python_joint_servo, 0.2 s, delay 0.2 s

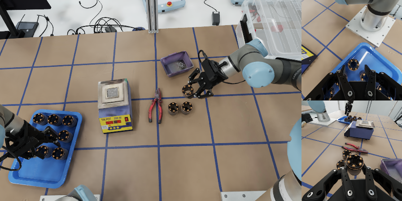R joints 80 -67 107 -106 -47 -127, 531 -150 94, -17 72 -67, 96 27 5, 49. L joints -51 -84 -131 -77 90 180, 294 440 91, -30 -23 -93, -61 79 0, 70. Camera 179 -8 793, 41 4 -91, -3 -100 -6
right.servo_j([1.394, -1.165, 1.859, -1.852, -0.824, -2.217])
right.gripper.move(0.049)
left.servo_j([-0.893, -1.471, -2.282, -1.337, 1.578, 3.150])
left.gripper.move(0.070)

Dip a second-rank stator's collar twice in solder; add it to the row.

right.servo_j([1.127, -1.294, 2.231, -1.969, -0.579, -2.195])
right.gripper.move(0.010)
